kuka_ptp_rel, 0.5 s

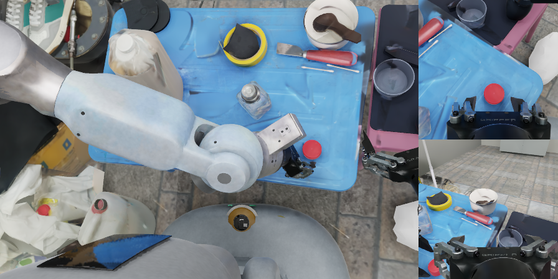R joints -31 -25 -64 136 65 25 19, 302 -341 627, 80 19 -58, 25 -97 4, 103. L joints -23 -88 87 -107 -122 25 -50, 278 -191 507, 18 -34 -92, -89 -45 -1, 62. Camera 143 -212 1333, 19 26 -95, 1 -96 -26

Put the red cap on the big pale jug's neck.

R: GRIP(103.4)
L: PTP_REL {A1 3.64, A2 -0.02, A3 -1.12, A4 2.17, A5 2.47, A6 1.73, A7 -0.86}
L: GRIP(23.7)
